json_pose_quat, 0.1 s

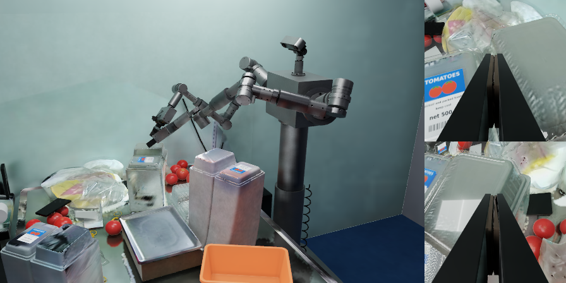R 610 -307 302, 64 28 -71, 10 -95 -28, 0. L 652 -180 297, 65 -43 -62, -59 -81 -6, 0. Camera 976 1617 969, -32 -88 -34, -94 34 0
{"right": {"position": [0.610, -0.307, 0.302], "rotation": [0.151, -0.926, 0.001, -0.346], "gripper": 0.000}, "left": {"position": [0.652, -0.180, 0.297], "rotation": [0.108, 0.853, -0.290, 0.419], "gripper": 0.000}}

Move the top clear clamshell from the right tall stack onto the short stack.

{"right": {"position": [0.616, -0.306, 0.282], "rotation": [0.153, -0.926, -0.001, -0.344]}, "left": {"position": [0.656, -0.184, 0.277], "rotation": [0.107, 0.853, -0.292, 0.418]}}
